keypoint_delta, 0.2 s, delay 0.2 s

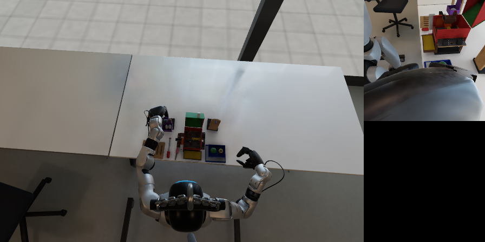R 294 955 203, -86 50 12, 15 2 99, 16, tips -29 71 133, -27 90 124, -56 38 53. L -86 946 426, 51 86 1, 4 -3 100, 13, tips 28 73 126, 28 93 123, 58 42 50. Camera 1137, 0 92 40, 100 0 0

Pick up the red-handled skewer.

R393477538541545436514538466t500496501i499503501 L500502500500499517498500482t501494501i501504501
